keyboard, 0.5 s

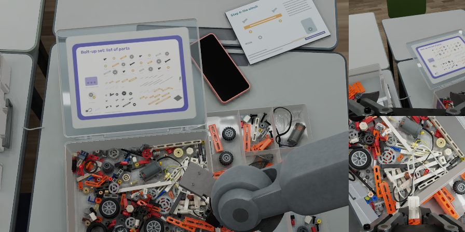R 81 1112 199, -6 98 17, 51 -11 85, 15. L -366 900 167, 27 57 77, 94 1 -33, 101. Camera 1223, 0 95 32, 100 0 0

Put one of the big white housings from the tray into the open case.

R> a46 f9 s14 i1 q13 j2 x15
